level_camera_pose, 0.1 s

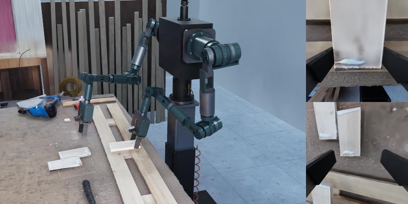R -369 773 1659, -16 96 -22, -39 15 91, 80. L -94 813 1613, -27 96 -9, -29 1 96, 75. Base. Head 0 55. Camera 878, 0 34 94, 100 0 0
R408693665484596478461515591080 L476703653473596491471501596075 B500500500 E500500

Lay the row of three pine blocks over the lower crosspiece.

R408699657484596475461517590080 L478706654474596492471500596063 B500500501 E500499
